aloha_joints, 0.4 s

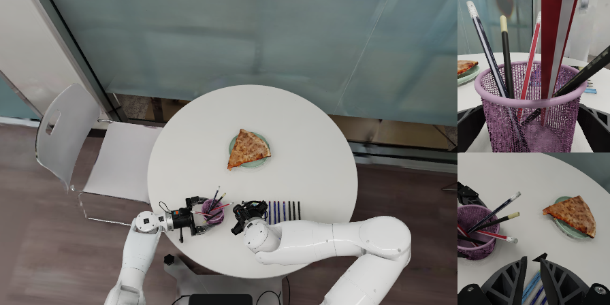R joints 7 -44 -32 -133 103 23 -58, 403 -50 181, 66 22 -72, 60 -74 32, 19. L joints 78 -68 -74 -62 -17 -17 -70, 416 64 52, 23 -96 -16, -97 -24 0, 86. Camera 43 -29 1296, 46 2 -89, 1 -100 -2
[1.369, -1.184, -1.298, -1.090, -0.305, -0.302, -1.230, 0.80, 0.127, -0.775, -0.556, -2.314, 1.794, 0.395, -1.013, 0.17]

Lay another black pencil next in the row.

[1.369, -1.184, -1.298, -1.090, -0.305, -0.302, -1.230, 0.42, 0.174, -0.848, -0.524, -2.261, 1.817, 0.474, -0.948, 0.18]
